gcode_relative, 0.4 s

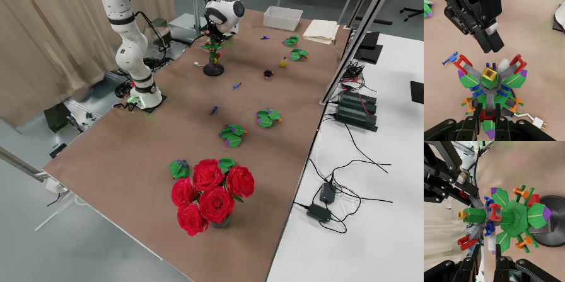R 207 -80 278, -66 36 -66, 68 -9 -73, 24. L 165 21 278, 20 -48 -86, -92 -38 0, 19. Camera 859 -1159 866, -32 51 -80, 86 50 -3

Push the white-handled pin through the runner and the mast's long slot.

T1 G91 G1 X-0.6 Y-0.3 Z-0.6 A0.1 B-0.1 C0.0 S23.7
T2 G91 G1 X0.0 Y-0.3 Z0.2 A0.0 B0.0 C0.0 S0.5
